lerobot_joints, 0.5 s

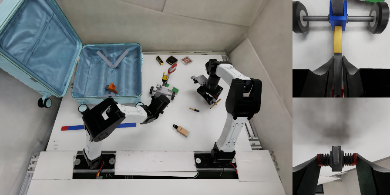R joints -2 118 89 -65 5 -41, 339 -355 43, -8 -9 -99, 64 -77 1, 62. L joints -56 112 58 15 -30 -22, 326 -35 27, 79 -27 -55, -32 -95 -1, 14. Camera -115 39 850, 51 0 -86, -1 -100 -1
{"right_j1.pos": -1.5, "right_j2.pos": 117.7, "right_j3.pos": 88.7, "right_j4.pos": -65.4, "right_j5.pos": 4.9, "right_j6.pos": -41.1, "right_grip.pos": 65, "left_j1.pos": -56.0, "left_j2.pos": 111.8, "left_j3.pos": 58.0, "left_j4.pos": 14.9, "left_j5.pos": -30.1, "left_j6.pos": -21.8, "left_grip.pos": 15}

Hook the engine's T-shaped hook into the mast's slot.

{"right_j1.pos": -0.9, "right_j2.pos": 120.4, "right_j3.pos": 85.5, "right_j4.pos": -60.9, "right_j5.pos": 5.7, "right_j6.pos": -42.0, "right_grip.pos": 22, "left_j1.pos": -56.0, "left_j2.pos": 111.8, "left_j3.pos": 58.0, "left_j4.pos": 14.9, "left_j5.pos": -30.1, "left_j6.pos": -21.8, "left_grip.pos": 0}
